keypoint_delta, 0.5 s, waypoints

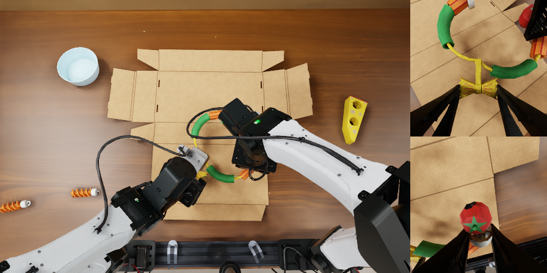R 126 721 158, 10 99 -1, 96 -10 -26, 33. L -30 726 131, 38 80 46, 82 -6 -57, 61. Camera 788, 0 95 30, 100 0 0

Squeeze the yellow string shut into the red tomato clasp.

R497498538513498487494499520 L500498500494500506512500494
